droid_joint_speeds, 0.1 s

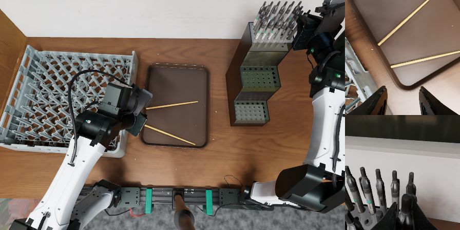R joints -18 92 91 -11 -28 -6, 493 -338 422, 97 16 -18, 17 -99 1, 11. L joints -20 68 66 -60 8 12, 257 136 234, 40 -27 -88, -56 -83 1, 29. Camera 24 19 906, 34 1 -94, 2 -100 -1

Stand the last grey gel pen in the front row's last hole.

[0.00, -0.03, -0.19, 0.15, 0.00, 0.00, 1.00, 0.00, 0.00, 0.00, 0.00, 0.00, 0.00, 0.68]
